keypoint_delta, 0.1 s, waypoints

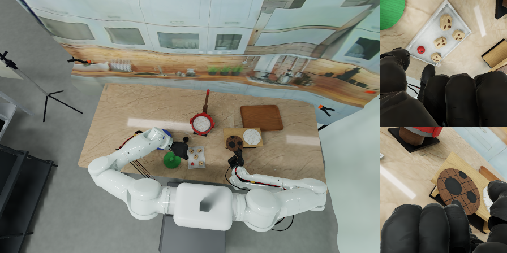R 296 1185 354, 0 -1 100, 1 -100 -1, 47, tips -38 -107 189, -19 -171 206, -24 -119 108, -11 -113 98, 0 -120 88. L -34 1215 334, 1 100 0, 100 -1 -7, 26, tips -41 135 200, -32 162 194, -32 128 106, -16 126 95, -5 130 83. Camera 1332, 1 92 40, 100 -1 0

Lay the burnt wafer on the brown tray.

R514517484493504500492504502 L501501500505499500496499500t501501500i501499499
